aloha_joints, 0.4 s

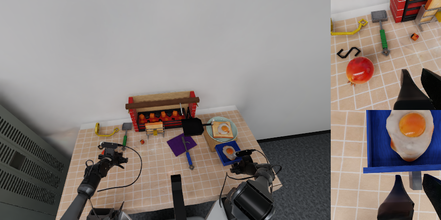R joints -56 65 -18 40 44 -90, 170 -377 75, 48 7 -87, 13 -99 -1, 36. L joints -5 60 -30 -15 22 19, 273 249 155, 66 -16 -74, -24 -97 -1, 23. Camera -121 14 939, 65 -4 -76, -10 -99 -3
[-0.093, 1.054, -0.515, -0.261, 0.382, 0.329, 0.24, -0.971, 1.133, -0.315, 0.704, 0.771, -1.571, 0.37]

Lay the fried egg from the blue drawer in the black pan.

[-0.093, 1.054, -0.515, -0.261, 0.382, 0.329, 0.25, -1.064, 1.051, -0.355, 0.640, 0.911, -1.556, 0.37]
